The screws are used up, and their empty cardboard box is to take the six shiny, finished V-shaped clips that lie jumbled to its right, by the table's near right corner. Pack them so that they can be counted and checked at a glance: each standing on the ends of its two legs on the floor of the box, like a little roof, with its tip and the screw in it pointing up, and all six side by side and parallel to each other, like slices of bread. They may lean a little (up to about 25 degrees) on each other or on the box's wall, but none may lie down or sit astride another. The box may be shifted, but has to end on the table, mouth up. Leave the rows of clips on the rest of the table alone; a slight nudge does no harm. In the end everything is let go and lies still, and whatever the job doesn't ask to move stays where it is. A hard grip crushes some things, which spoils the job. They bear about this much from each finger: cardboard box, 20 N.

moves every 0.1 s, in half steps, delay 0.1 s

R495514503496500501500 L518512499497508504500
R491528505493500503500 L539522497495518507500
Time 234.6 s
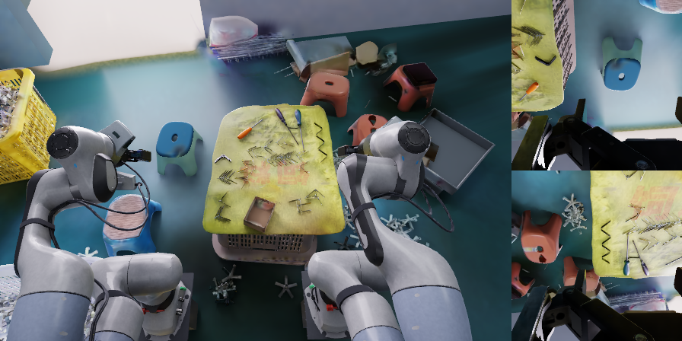C558 R583701392499588548400499501088e570659242 L403703390502588547400502501088e418659241

R482552510487500504493 L576544495492534513492
R473572516483498508493 L606560493489548519492
R467588522480500509488 L631572490489560521487
R462596527478500511495 L641578490489566521495
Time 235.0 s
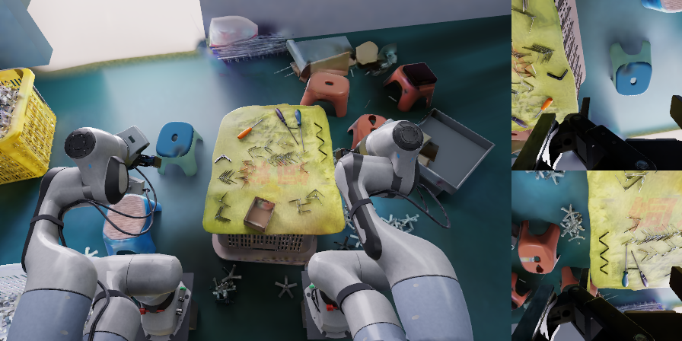C558 R581709392498591542400498500081e571656245 L413710389504590543401496516080e415659241

R461600531478502513490 L645580492489568521489
R461600531478502513495 L644582494489570519495
R463598531476502513490 L646584496489570519489
R464598529476502513495 L648586497488570516495
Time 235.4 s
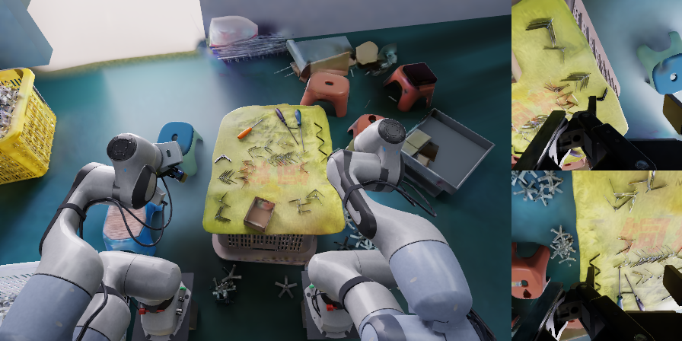C558 R576724394494595531400494499070e573648256 L434721386507593535413488549069e405655246

R463598531476502513490 L650586497488570514489
R465596533478502513495 L650586497488572512494
R465594535478502513490 L652586497488572510489
R467592536476502513495 L652584497487572508494
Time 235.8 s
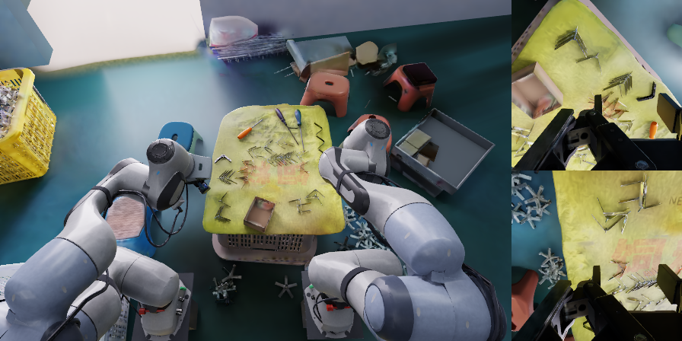C558 R571739396489598519401489500060e575639271 L454734384509595528438483576059e400646260

R466592538476500513490 L656582498487572506489
R468592540476500511495 L658582500487572506494
R470594540476498511490 L658582500489572505489
R470598540476498511494 L657584502489572505494
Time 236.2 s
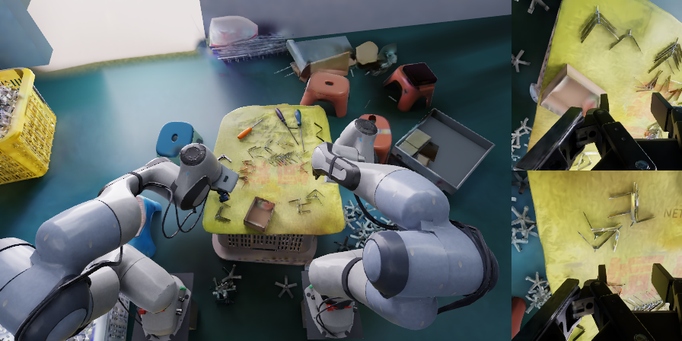C558 R566754399483598506401483503050e576634290 L475747382513597520471485594047e404637280

R474590539479498509491 L643578504490564503491
R479582537483498508500 L628572506492558501500
R483564534487498506495 L604556511494546499494
R486548530491498507500 L583544510496536497500
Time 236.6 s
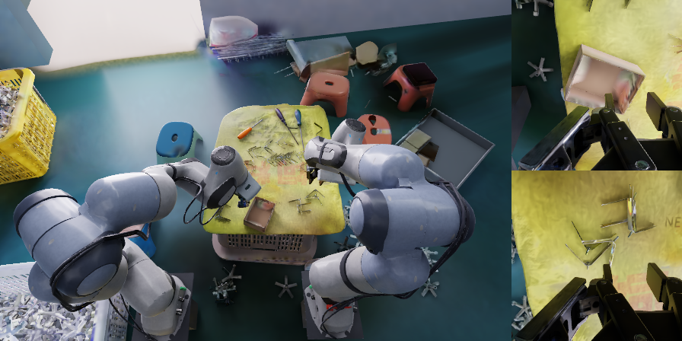C558 R561767402479598495402480505041e573633309 L495758380516598511504489599038e416633300

R492526525495498505500 L553524510496522497500
R495508520 L531508508499512496500
R498496514 L517496508499504496500
R497492510 L511492506
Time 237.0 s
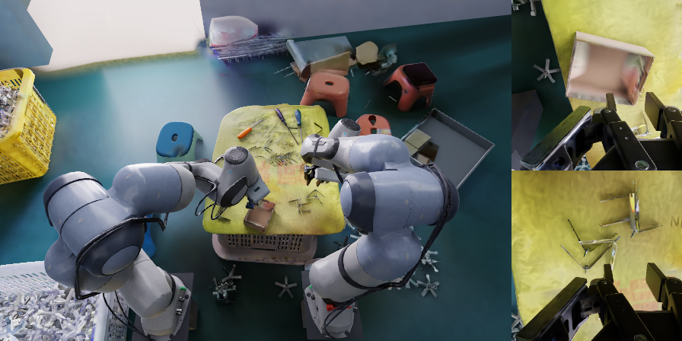C558 R560773404479597490402479505040e571634319 L502763381516598507516490598036e424633307

R497490508 L510492503
R497492508 L510492501
R497492506 L508494501
R498494502 L506496501
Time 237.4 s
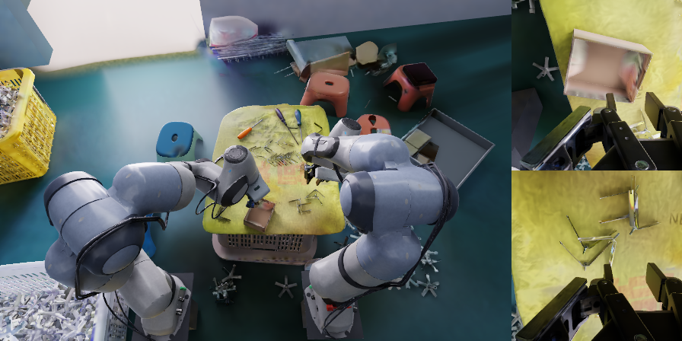C558 R560773405478597491403478505040e571634319 L503763381518598507516490598036e424633308

R498496500
R498498498
R498498498
hold
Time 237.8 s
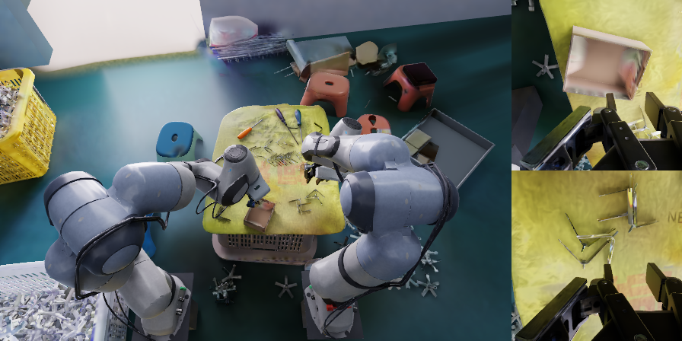C558 R560772405477597491403477504040e571634319 L504762381518598507516490598036e424633308

hold
hold
R495520505496502487491
R492542513491506475491
R486576524488510456477
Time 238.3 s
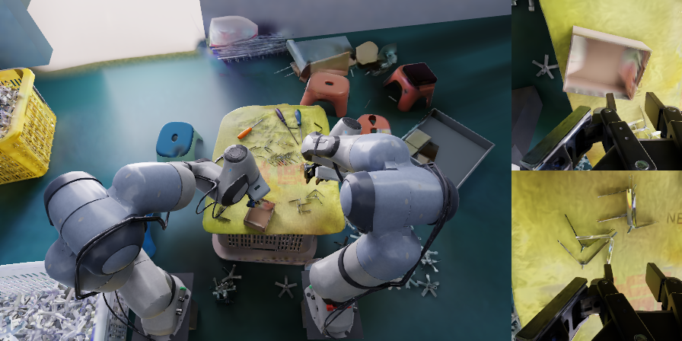C558 R560772405478597491403478505035e570635320 L504762381518598507516490598036e424633308

R485606536484512441485
R486614538489510450485
R489610535493506465500
R502580529499504480500
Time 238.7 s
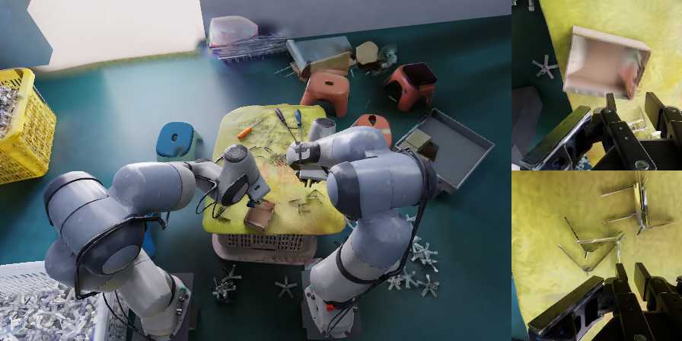C558 R556783407498599484401500510016e565638330 L504762381518598507516490598036e424633308

R511548522502502486500
R512520518503502490500
R508504513505502493500
R509502509505502493500
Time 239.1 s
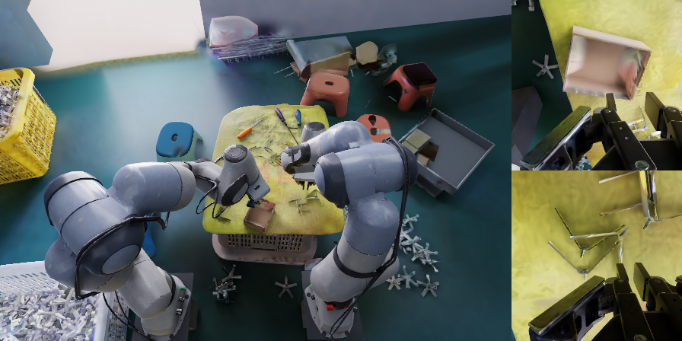C558 R556790409502598482401504511015e561642338 L504762381518598507516490598036e424633308

R509504505503502492500
R506504503503502494500
R504504503
R500504500
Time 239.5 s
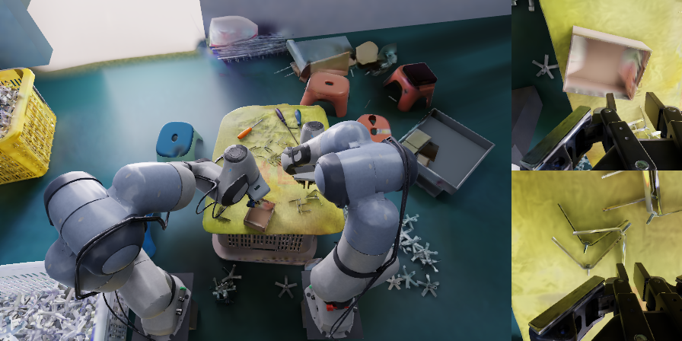C558 R557790410505598483401507512015e561642338 L504762381518598507516490598036e424633308

R500504498
R500504498
R501504496
R501504496
